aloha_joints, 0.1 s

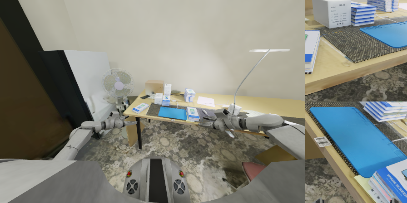R joints -109 -43 30 -122 8 -33 49, 281 -366 117, 74 34 -58, 59 -73 34, 69. L joints 80 29 -5 -84 -13 14 -53, 385 218 51, 68 -65 -34, -69 -73 0, 118. Base. Camera -242 27 565, 89 0 -46, 0 -100 0
[1.404, 0.507, -0.094, -1.472, -0.224, 0.244, -0.925, 0.99, -1.900, -0.756, 0.522, -2.127, 0.139, -0.580, 0.854, 0.58, 0.000, 0.000, 0.000]

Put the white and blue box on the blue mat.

[1.404, 0.507, -0.095, -1.472, -0.223, 0.245, -0.925, 0.99, -1.901, -0.756, 0.521, -2.127, 0.139, -0.579, 0.853, 0.58, 0.010, -0.002, 0.008]
